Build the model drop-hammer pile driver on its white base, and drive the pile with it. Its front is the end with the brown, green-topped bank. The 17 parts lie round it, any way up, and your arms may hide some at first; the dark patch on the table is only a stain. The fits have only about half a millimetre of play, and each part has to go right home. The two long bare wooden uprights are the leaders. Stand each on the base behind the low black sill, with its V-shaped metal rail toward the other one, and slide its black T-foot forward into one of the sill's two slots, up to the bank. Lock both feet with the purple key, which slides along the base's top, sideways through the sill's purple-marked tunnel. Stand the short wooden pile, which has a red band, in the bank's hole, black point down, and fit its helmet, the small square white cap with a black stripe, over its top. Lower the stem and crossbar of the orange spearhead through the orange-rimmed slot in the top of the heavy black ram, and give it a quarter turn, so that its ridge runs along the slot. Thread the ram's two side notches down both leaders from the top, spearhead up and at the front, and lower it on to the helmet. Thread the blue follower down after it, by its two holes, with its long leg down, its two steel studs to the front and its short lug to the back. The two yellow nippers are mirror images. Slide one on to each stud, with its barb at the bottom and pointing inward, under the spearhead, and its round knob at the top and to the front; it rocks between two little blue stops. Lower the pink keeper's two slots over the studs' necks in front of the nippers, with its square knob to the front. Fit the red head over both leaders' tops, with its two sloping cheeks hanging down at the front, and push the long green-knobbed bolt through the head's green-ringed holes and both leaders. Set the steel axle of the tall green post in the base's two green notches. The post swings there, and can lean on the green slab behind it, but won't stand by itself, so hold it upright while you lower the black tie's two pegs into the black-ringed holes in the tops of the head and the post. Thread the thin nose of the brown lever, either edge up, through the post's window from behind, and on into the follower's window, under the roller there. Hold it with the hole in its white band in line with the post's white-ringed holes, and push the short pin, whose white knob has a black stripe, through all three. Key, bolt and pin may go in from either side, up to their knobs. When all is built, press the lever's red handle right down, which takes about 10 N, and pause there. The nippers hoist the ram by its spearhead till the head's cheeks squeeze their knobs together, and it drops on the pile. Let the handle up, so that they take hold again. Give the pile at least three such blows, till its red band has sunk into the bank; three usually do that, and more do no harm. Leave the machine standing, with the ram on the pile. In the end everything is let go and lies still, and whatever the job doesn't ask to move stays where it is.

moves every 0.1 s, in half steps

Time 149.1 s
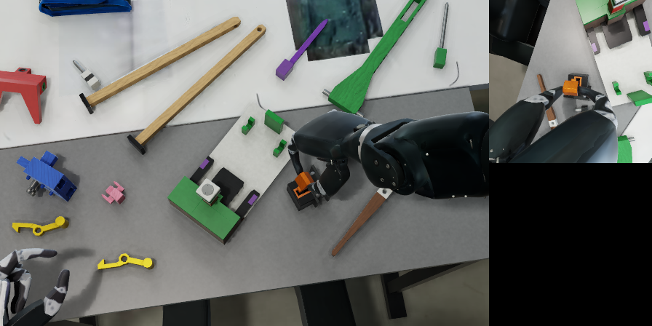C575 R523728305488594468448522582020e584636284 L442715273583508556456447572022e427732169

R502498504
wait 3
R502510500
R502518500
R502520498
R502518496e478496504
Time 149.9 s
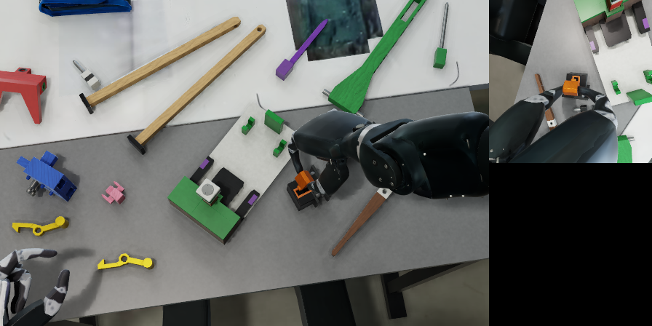C575 R524730305489594468449522583020e583637285 L442715273583508556456447572022e427732169

R502518498e476494504
R494514497
R486508501
R494510499
R496508498
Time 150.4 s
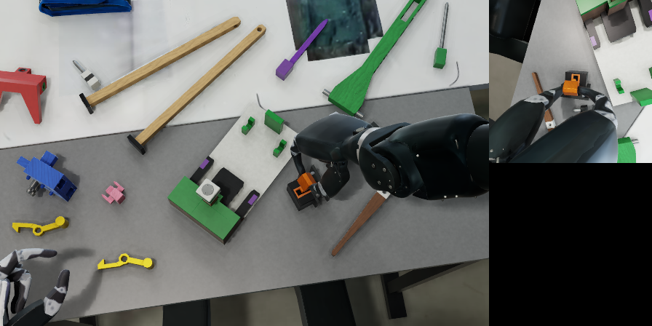C575 R524733305490594468449522583020e580637286 L442715273583508556456447572022e427732169

R498506496
R498502498
hold
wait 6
R502500500
R504500498502500502490
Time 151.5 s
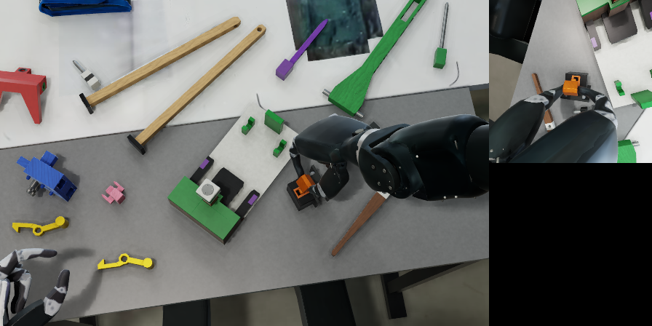C575 R524733305489594468448522583020e580637286 L442715273583508556456447572022e427732169

R502500500
R502500498502502502490
R500500498502502504490
R502500498502502502490
R502500502504502502490e494494499
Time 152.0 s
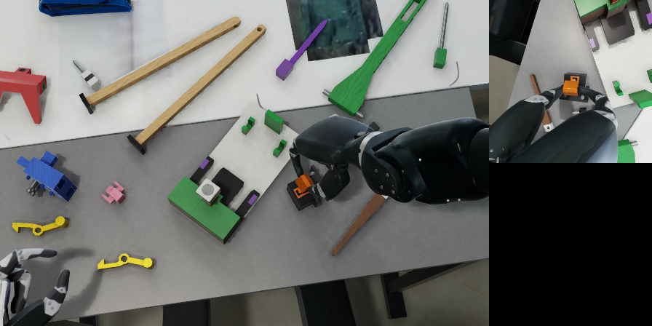C575 R524734305487594470448520583020e581638286 L442715273583508556456447572022e427732169

Re492492499
R502500498502502500490
R494498497
R500506502
R502512504
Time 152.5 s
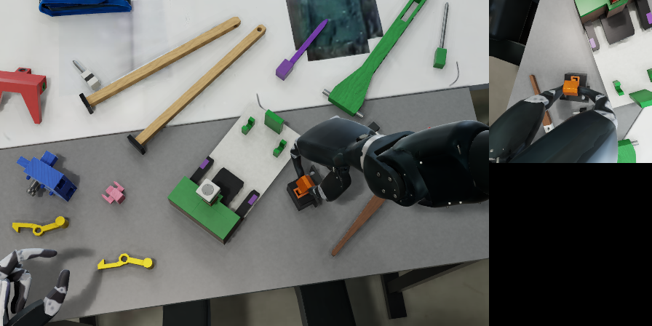C575 R524734305486595471448518584020e580638286 L442715273583508556456447572022e427732169

R502514502
R502514500
R502514500
R502514502
R504516502
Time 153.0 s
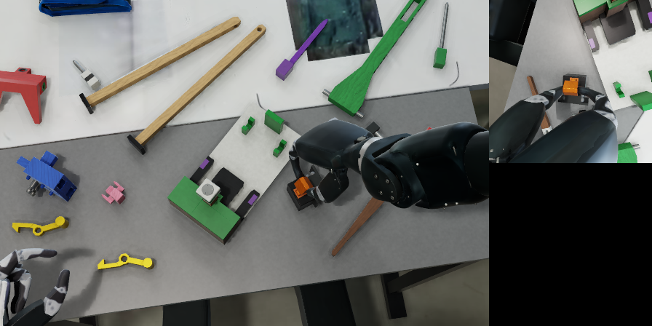C575 R524736305485595471449518584020e580640286 L442715273583508556456447572022e427732169

R504518502
R500500500
R500500500
hold
R504502502
hold
R504504500
R502504500
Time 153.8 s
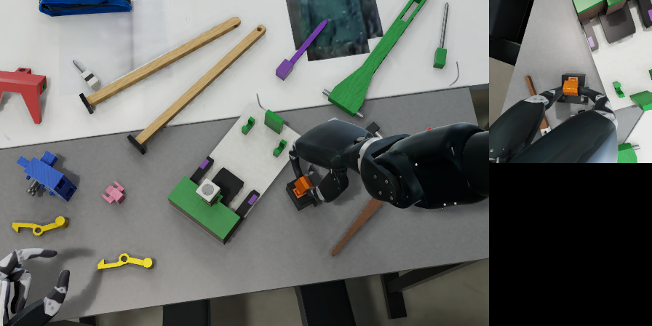C575 R524737305486595471449518584020e580640287 L442715273583508556456447572022e427732169

R502510500
R502512502
R502514500502500500490
R502516500
R500512500
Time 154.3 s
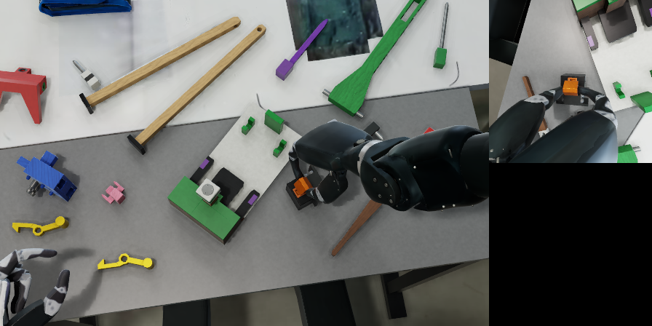C575 R524739305485595472449517584020e579642287 L442715273583508556456447572022e427732169

R500500500
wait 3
R498502498500510500490
R498504498500520500490
R500502498500526500490
R502502498500530498490
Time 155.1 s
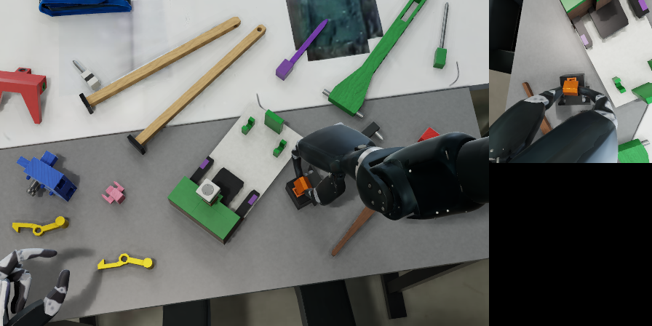C575 R524739305481595475462517591020e578642287 L442715273583508556456447572023e427732169

R504504496500532498490e466488503
R502504496500530500490e455484504
R494500495500528498490
R495500493500530498490
R495500493500528498490
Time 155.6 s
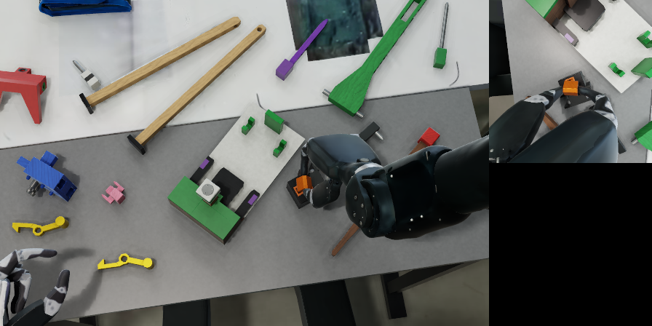C575 R524738306474595482492517598020e572641288 L442715273583508556456447572023e427732169

R496502496500528500490e452490501
R496502496500530500490e442486499
R490498495502528498490
R488500495502528498490
R491502493500528500490
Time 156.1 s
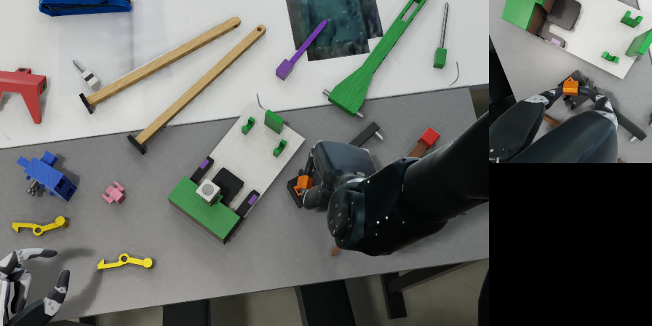C575 R524739306471595491520516597020e563640288 L442715273583508556456447572023e427732169

R492502495500530502490e450492495
R494500499500530502490e444488493
R488498499502528498490
R488498497502528498490
R490500497500528500490
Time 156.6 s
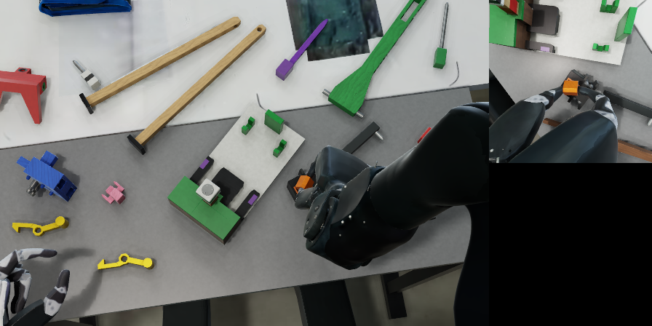C575 R524739306469595500548516587020e553639287 L442715273583508556456447572023e427732169

R492502497500530502490e449492489
R494502499500532502490e439488486
R488500497502528498490
R486498499502528500490
R490500499500530500490
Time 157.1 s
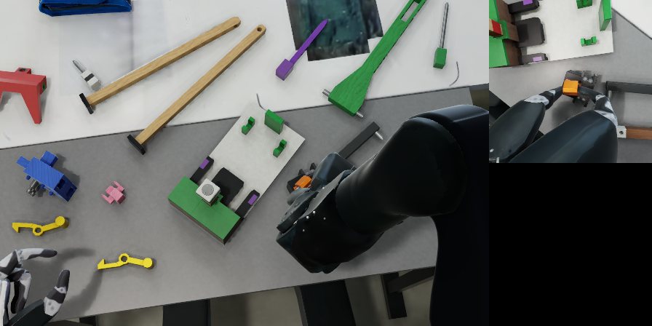C575 R523739305470595508571516569020e544638285 L442715273583508556456447572023e427732169

R492500499500530500490e453492484
R494502501502530500490e451492483
R490500501502520500490
R490500499502516500490
R496502502502510500490
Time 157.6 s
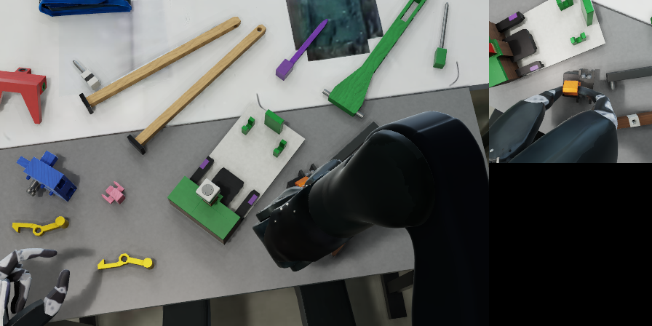C575 R523739305473595515584516552020e538638283 L442715273583508556456447572023e427732169

R496502502
R496502502
hold
hold
hold
hold
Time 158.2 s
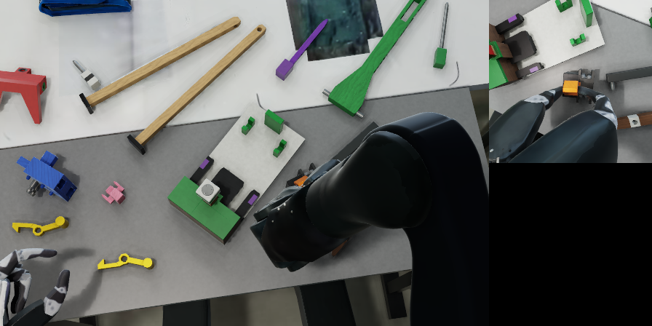C575 R523739305473595516584515552020e538638283 L442715273583508556456447572023e427732169

hold
R500500500498500502524
R500500498498500500524
R500500498498500500516
R504498500500500498505
R504498500
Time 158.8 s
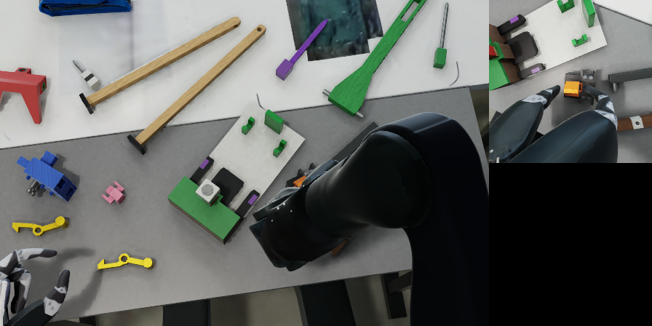C575 R522739305472595515584516551035e538638283 L442715273583508556456447572023e427732169

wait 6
R506484499
R512468497
R514458499
R510456501
R504470502e497468486
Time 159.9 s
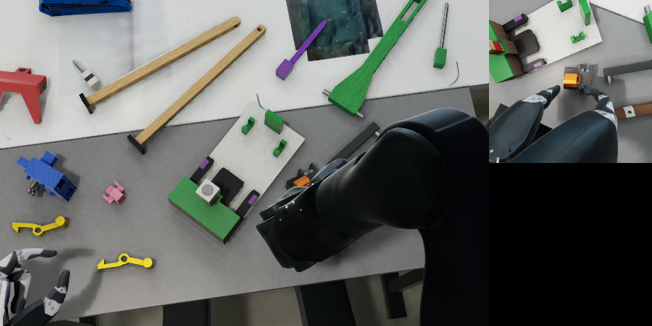C575 R524733304473595514584516551035e540633282 L442715273583508556456447572023e427732169

R502484504e491480489
R498494504
R496498500
hold
hold
R477492508502494504500e498498498
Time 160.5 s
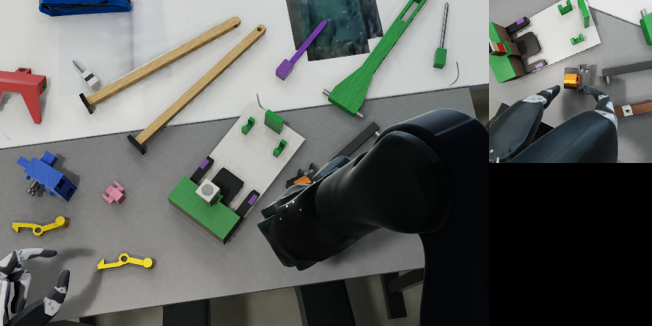C575 R524731305473595515584516552035e539630281 L442715273583508556456447572023e427732169

R423470525509478515500e502490496
R367438544517460528500e509482495
R344408554525456532500e513476493
R365398552525462529500e515476493
R412420538520476520500e513482495
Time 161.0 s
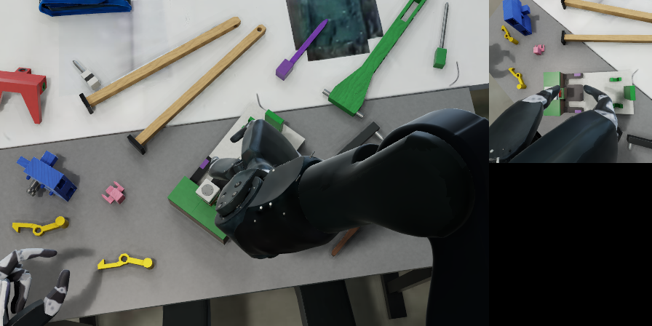C575 R495717312449585515560522577035e540627280 L442715273583508556456447572023e427732169

R468460521511492509500e508490499
R499488510
R504498504
R504498504
R502498504
R502498502
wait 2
R498500502e500500500
R487500505500496502500e500504502
R473498508501490506500e498508504
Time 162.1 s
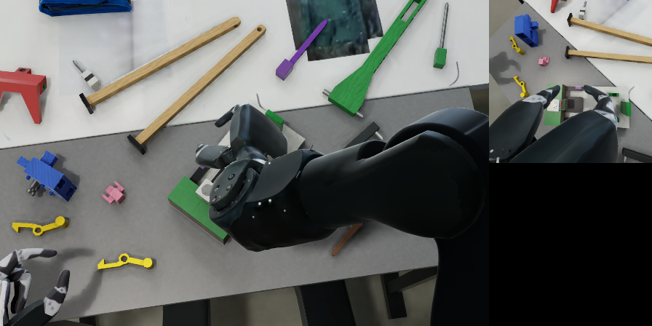C575 R489711315444581517554520582035e541626279 L442715273583508556456447572023e427732169

R459498512503484508500e497514506
R448498515505480511500e495518508
R440500516505476513500e495524510
R434500514507472513500e493528509
R430500514507470513500e491532511
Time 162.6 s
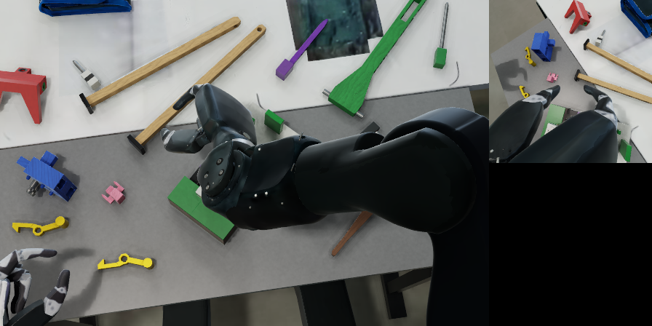C575 R477709320435575510536519591035e541629281 L442715273583508556456447572023e427732169

R429502511509468511500e491536511
R431504510509466509500e489538511
R435508508510464505500e491542511
R441510507512462501500e491544511
R449516507514462499500e491546509
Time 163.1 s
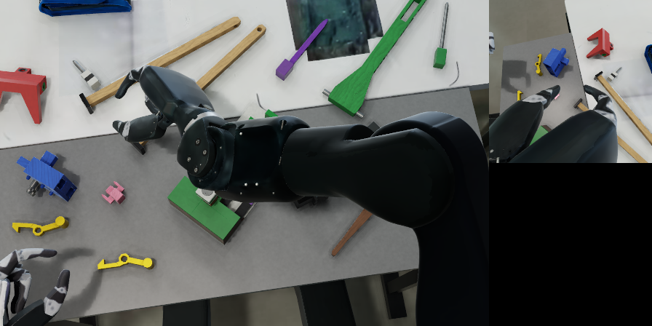C575 R459707323430571494499507600035e539639284 L442715273583508556456447572023e427732169

R461524508515464495500e491546509
R469532507513466489500e491548509
R479540510513468485500e489550507
R489546513514470481500e489550505
R500552518514474477500e491550505
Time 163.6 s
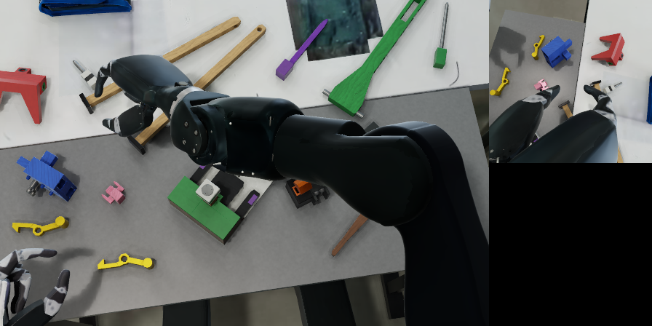C575 R454714326443581485467494594035e537649285 L442715273583508556456447572023e427732169

R510556521514476475500e492550503
R522560524513480473500e492548501
R530562527513486471500e492546501
R535560531513490471500e492546499
R539558530509492471500e492544499
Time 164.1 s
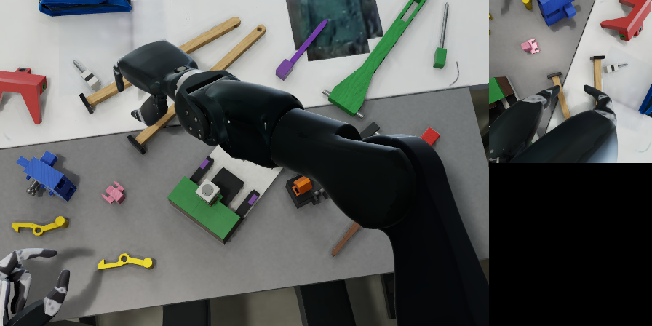C575 R461726333468594490450492586035e536658286 L442715273583508556456447572023e427732169

R545556530509494469500e492542497
R547550531509496471500e492538497
R546546528506500474500e492534497
R544540524504502476500e492530495
R538532520504502478500e494526495
